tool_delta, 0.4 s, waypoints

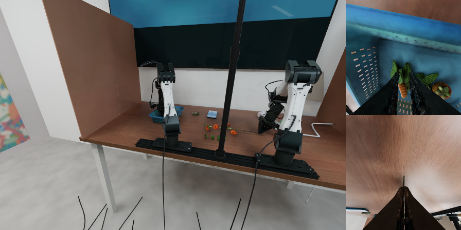R 553 438 778, -31 95 5, -16 -1 -99, 1. L -81 418 1004, -1 99 -12, 16 12 98, 23. Camera 459, 0 38 92, 100 0 0

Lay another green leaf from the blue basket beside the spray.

R501500500500500500499 L497491511503499500499
